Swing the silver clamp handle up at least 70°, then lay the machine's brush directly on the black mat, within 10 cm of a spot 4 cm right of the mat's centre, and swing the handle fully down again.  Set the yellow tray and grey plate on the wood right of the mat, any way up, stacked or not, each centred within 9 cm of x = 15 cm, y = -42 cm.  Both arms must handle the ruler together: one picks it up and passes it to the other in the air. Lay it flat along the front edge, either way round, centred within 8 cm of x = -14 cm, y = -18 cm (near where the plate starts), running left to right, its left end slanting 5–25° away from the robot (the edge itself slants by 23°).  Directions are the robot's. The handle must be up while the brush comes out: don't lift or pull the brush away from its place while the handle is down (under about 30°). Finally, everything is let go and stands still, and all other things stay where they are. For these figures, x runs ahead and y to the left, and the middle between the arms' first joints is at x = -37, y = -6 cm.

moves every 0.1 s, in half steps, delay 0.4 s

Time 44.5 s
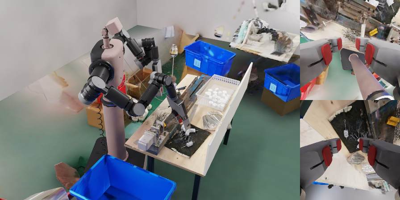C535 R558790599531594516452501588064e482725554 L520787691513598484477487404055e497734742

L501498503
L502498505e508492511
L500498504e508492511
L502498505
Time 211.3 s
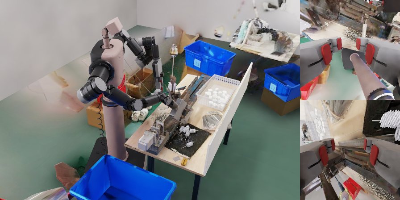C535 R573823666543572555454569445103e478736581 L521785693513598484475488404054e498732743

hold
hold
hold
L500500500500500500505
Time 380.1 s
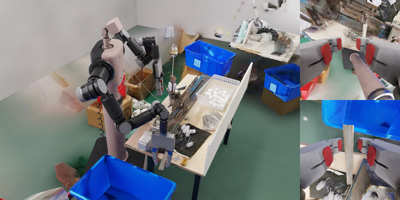C535 R520837554500600500404499529056e463748543 L521786693512598484476487404054e498732744

R500504500
R500506500
R500506500
R498506499 L500500500500500500506
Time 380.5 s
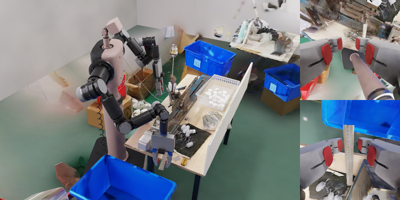C535 R520838554500600500404499529056e463749543 L521786693512598484476487404055e498732744

hold
hold
hold
hold
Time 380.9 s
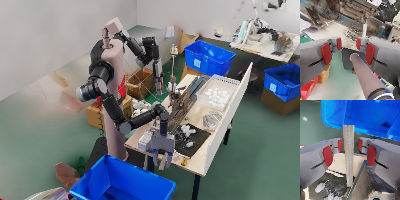C535 R520839554500600500404499529056e463749543 L521785693512598484476487404050e498732744

hold
hold
L500500500500500500505
hold
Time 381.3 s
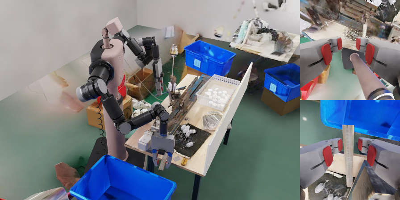C535 R520839554499600500404499529056e463749543 L521785693512598484476487404055e498732744

hold
hold
hold
L500500500500500500507
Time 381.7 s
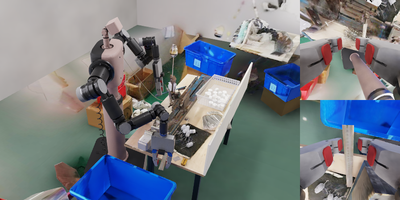C535 R520839554499600500404499529056e463749543 L521785693512598484476487404054e498732744

hold
hold
hold
hold
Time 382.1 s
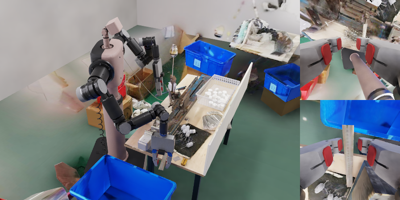C535 R520839554499600500404499529056e463749543 L521785693512598484476487404050e498732744

hold
hold
L500500500500500500506
hold
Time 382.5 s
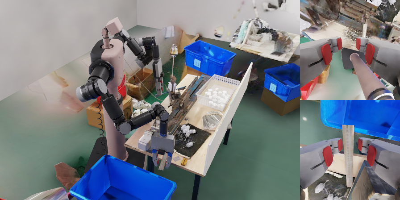C535 R520839554499600500404499529056e463749543 L521785693512598484476487404055e498732744

hold
hold
hold
L498500499500500500505
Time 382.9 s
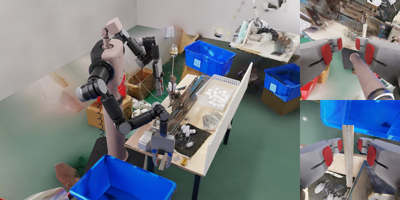C535 R520839554499600500404499529056e463749543 L521785693512598484476487404056e498732744

hold
L500500500500500500506
hold
hold
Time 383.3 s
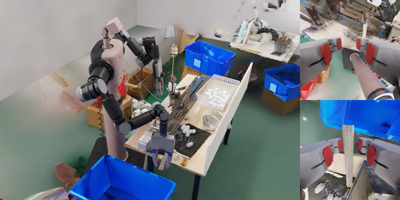C535 R520839554499600500404499529056e463749543 L521786693512598484476487404049e498732744

hold
hold
L500500500500500500506
hold
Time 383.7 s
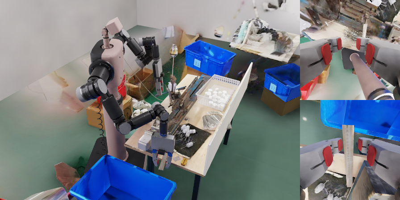C535 R520839554499600500404499529056e463749543 L521786693512598484476487404054e498732744

hold
hold
hold
L500500500500500500506
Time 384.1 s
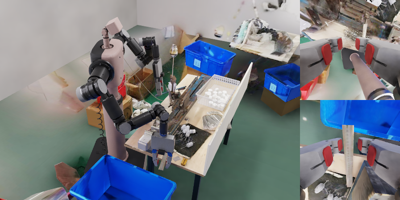C535 R520839554499600500404499529056e463749543 L521786693512598484476487404055e498732744

hold
L500500500500500500505
hold
hold
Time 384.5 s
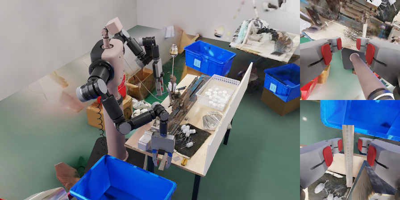C535 R520839554499600500404499529056e463749543 L521786693512598484476487404050e498732744

hold
hold
L500500500500500500506
hold
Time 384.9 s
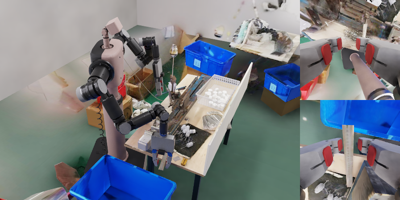C535 R520839554499600500404499529056e463749543 L521786693512598484476487404055e498732744

hold
hold
R503500499498500499486
R504500500498500499486 L500500500500500500506
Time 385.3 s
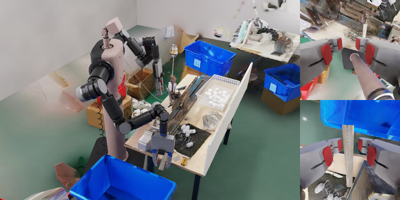C535 R520839554499600500404499529056e463749543 L521786693512598484476487404055e498732744

R503500499
R504500500500498500481
R503500499500500500482
hold
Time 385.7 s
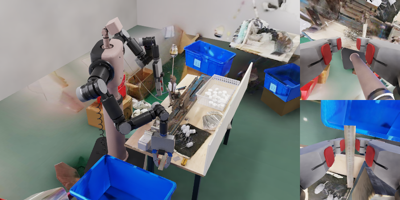C535 R520840554500600499404500529042e463749544 L521786693512598484476487404049e498732744

L500500500500500500505
R500500500500500500495
L500500500500500500506
R502498501
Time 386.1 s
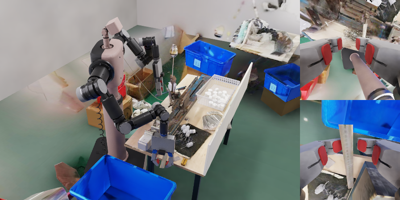C535 R521840553500600499404500529025e463749544 L521786693512598484476487404055e498732744

hold
R500500500500500500505
hold
L500500500500500500506
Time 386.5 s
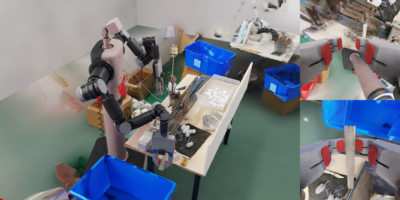C535 R521840553500600499404500529018e463749544 L521786693512598484476487404055e498732744

hold
hold
R500500500500498500506
hold
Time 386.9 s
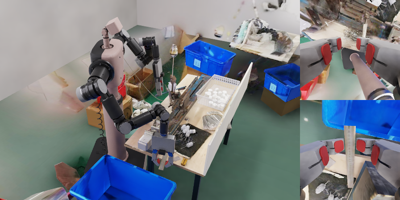C535 R521839553500600499404500529023e463749544 L521785693512598484476487404049e498732744

L500500500500500500505
hold
L500500500500500500506
R500500500500500500505
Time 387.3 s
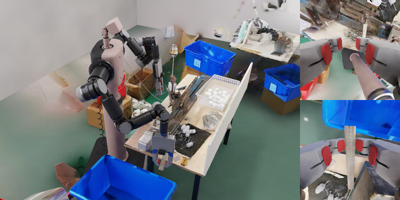C535 R521839553500600499404500528016e463749544 L521785693512598484476487404054e498732744

hold
hold
hold
L500500500500500500506
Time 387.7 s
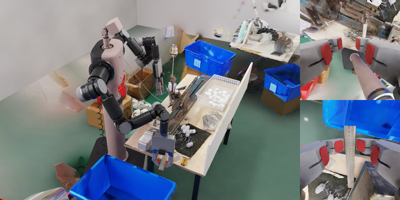C535 R521839553500600499404500528023e463749544 L521785693512598484476487404055e498732744

hold
L500500500500500500505
hold
R500500500500500500506
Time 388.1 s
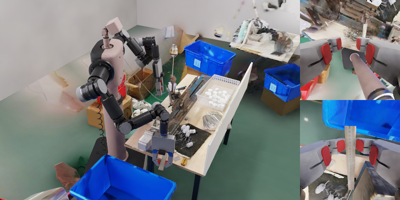C535 R521839553500600499404500529019e463749544 L521785693512598484476487404049e498732744

hold
hold
L500500500500500500506
hold
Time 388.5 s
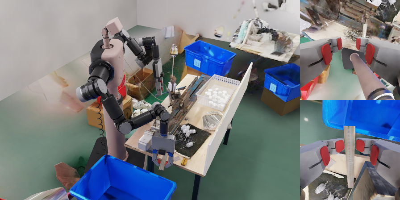C535 R521839553500600499404500529022e463749544 L521785693512598484476487404055e498732744

R500500500500500500506
hold
hold
L500500500500500500506
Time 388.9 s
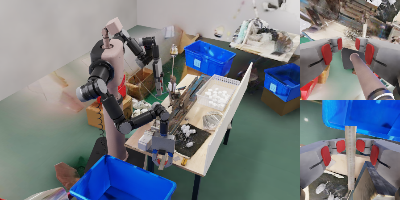C535 R521839553500600499404500529020e463749544 L521785693512598484476487404055e498732744

hold
hold
hold
hold
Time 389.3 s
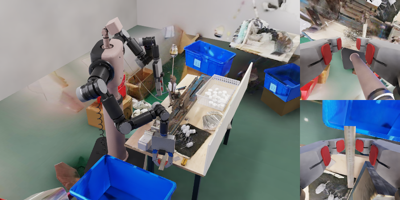C535 R521839553500600499404500529021e463749544 L521785693512598484476487404050e498732744

R500500500500500500506
hold
L500500500500500500506
hold
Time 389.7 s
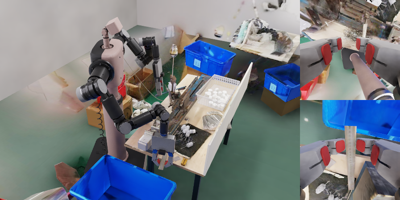C535 R521839553500600499404500529020e463749544 L521785693512598484476487404055e498732744

hold
R499500502500500500505
hold
hold
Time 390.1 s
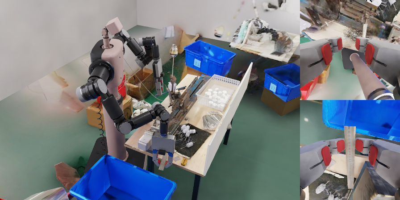C535 R521839553500600499404500529019e463749544 L521785693512598484476487404056e498732744

R500500500500498500505
L500500500500500500505
hold
hold
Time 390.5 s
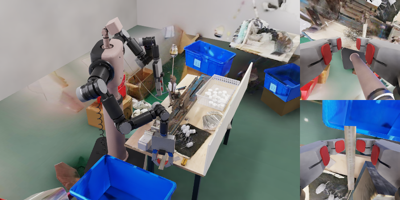C535 R521839553500600499404500529020e463749544 L521785693512598484476487404049e498732744

hold
R500500500500500500506
L500500500500500500507
hold
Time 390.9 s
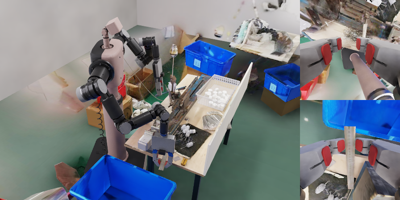C535 R521839553500600499404500529017e463749544 L521785693512598484476487404054e498732744

hold
hold
R500500500500500500505
L500500500500500500506
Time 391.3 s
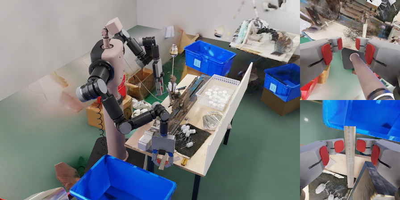C535 R521839553500600499404500529022e463749544 L521785693512598484476487404056e498732744

hold
L500500500500500500505
hold
hold
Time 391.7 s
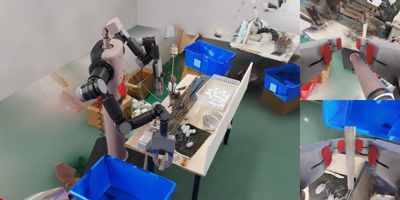C535 R521839553500600499404500529016e463749544 L521785693512598484476487404050e498732744

hold
hold
R500500500500500500505 L500500500500500500505
hold
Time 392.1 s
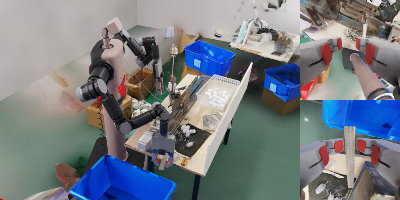C535 R521839553500600499404500529023e463749544 L521785693512598484476487404055e498732744

hold
hold
R500496500
R501490498500502500506 L500500500500500500507
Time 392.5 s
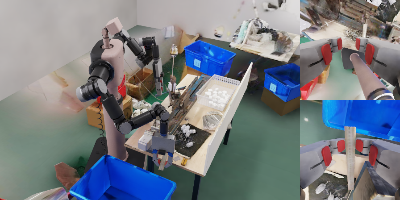C535 R521839553500600499404500529017e463749544 L521785693512598484476487404054e498732744

R503490499
R503490499500502500500
R503490499
R503490499501504498500
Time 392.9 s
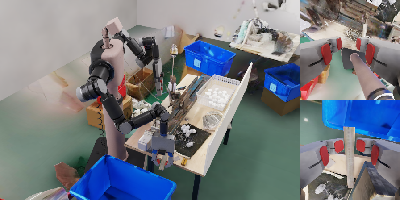C535 R521839553500600499404500529023e463749544 L521785693512598484476487404050e498732744

R500494500 L500500500500500500505
hold
L500500500500500500505
hold
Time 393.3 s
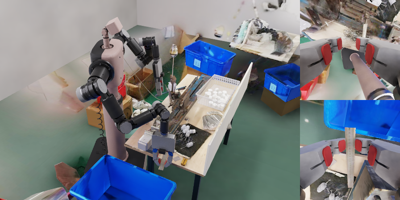C535 R522836553500600499405501530018e464748544 L521785693512598484476487404055e498732744

hold
hold
hold
L500500500500500500507
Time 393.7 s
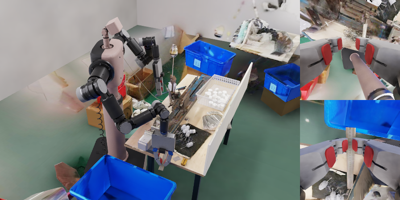C535 R522836554500600499405501530020e464748544 L521786693512598484476487404054e498732744

hold
hold
hold
hold
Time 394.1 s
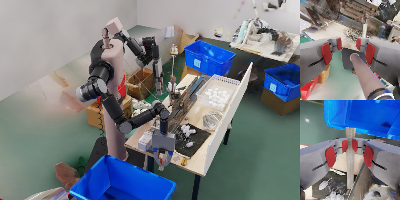C535 R522836554500600499405501530020e464748544 L521786693512598484476487404050e498732744

L500500500500500500506
hold
hold
hold
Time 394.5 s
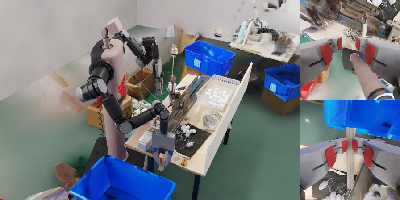C535 R522836554500600499405501530020e464748544 L521786693512598484476487404056e498732744

hold
hold
hold
L500500500500500500506
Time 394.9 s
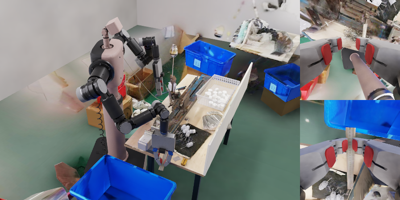C535 R522836554500600499405501530020e464748544 L521786693512598484476487404053e498732744

hold
hold
hold
hold
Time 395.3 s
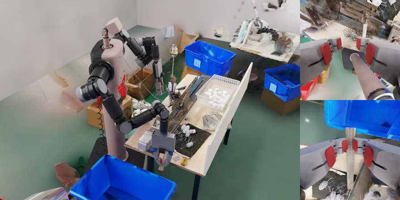C535 R522836554500600499405501531020e464748544 L521786693512598484476487404051e498732744

L500500500500500500506
hold
hold
hold
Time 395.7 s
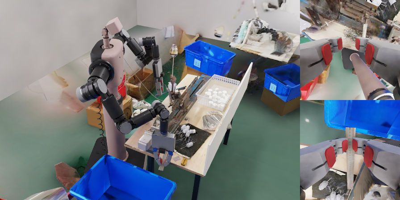C535 R522836554500600499405501531020e464748544 L521786693512598484476487404056e498732744

hold
L500500500500500500507
hold
hold
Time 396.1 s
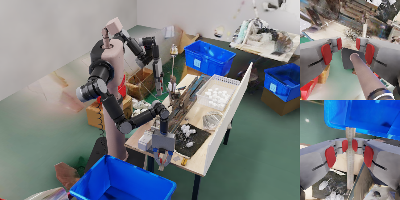C535 R522836554500600499405501531020e464748544 L521786693512598484476487404049e498732744

hold
hold
L500500500500500500505
hold
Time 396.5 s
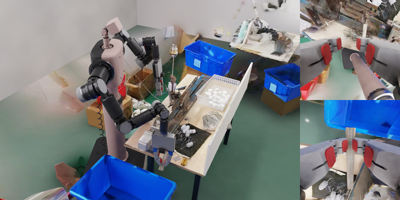C535 R522836554500600499405501531020e464748544 L521786693512598484476487404053e498732744

L500500500500500500505
hold
hold
hold
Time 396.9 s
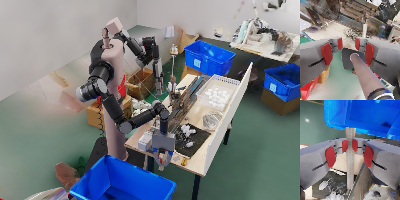C535 R522836554500600499405501531020e464748544 L521786693512598484476488404055e498732744

hold
L500500500500500500507
hold
hold
